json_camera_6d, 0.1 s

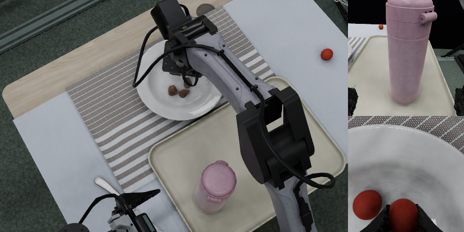R 33 -116 1019, 5 6 100, 99 11 -5, 23. L -13 184 814, 84 -43 34, 53 79 -32, 94. Camera 956, 0 -36 -93
{"right": {"position": [0.033, -0.116, 1.019], "rotation": [0.115, -0.992, 0.055, 0.992, 0.112, -0.055], "gripper": 0.023}, "left": {"position": [-0.013, 0.184, 0.814], "rotation": [0.132, -0.448, -0.884, 0.529, 0.786, -0.319], "gripper": 0.094}}

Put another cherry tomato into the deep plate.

{"right": {"position": [0.033, -0.116, 1.019], "rotation": [0.115, -0.992, 0.055, 0.992, 0.112, -0.055], "gripper": 0.037}, "left": {"position": [-0.013, 0.184, 0.814], "rotation": [0.132, -0.450, -0.883, 0.528, 0.786, -0.321], "gripper": 0.094}}
